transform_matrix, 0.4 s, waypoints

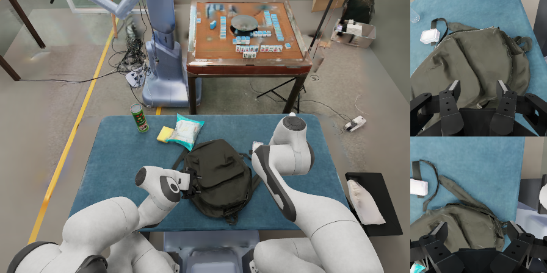R 336 -243 315, 0 -1 -100, -100 -1 0, 85. L 321 65 193, 19 -60 -78, -94 13 -32, 53. Camera -80 41 1226, 54 -1 -84, -3 -100 0
right matrix: 0.014 -1.000 0.004 0.336 -1.000 -0.014 -0.006 -0.243 0.006 -0.004 -1.000 0.315; gripper: 0.085
left matrix: -0.296 -0.937 0.186 0.321 -0.787 0.130 -0.603 0.065 0.541 -0.325 -0.776 0.193; gripper: 0.053

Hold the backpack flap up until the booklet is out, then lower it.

left matrix: -0.451 -0.874 0.179 0.287 -0.590 0.142 -0.795 0.017 0.669 -0.464 -0.580 0.123; gripper: 0.052
